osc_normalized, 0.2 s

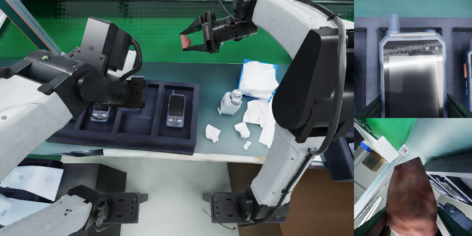R 458 -35 181, 13 89 -44, -76 -19 -62, 42. L 287 113 153, 45 -10 -89, -10 -99 6, 54. Camera 47 -3 546, 40 -1 -92, 0 -100 1

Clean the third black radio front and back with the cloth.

[0.000, 0.000, 0.000, 0.000, 0.000, 0.000, 1.00, 0.091, -0.041, 0.070, -0.357, 0.045, 0.098, 0.73]
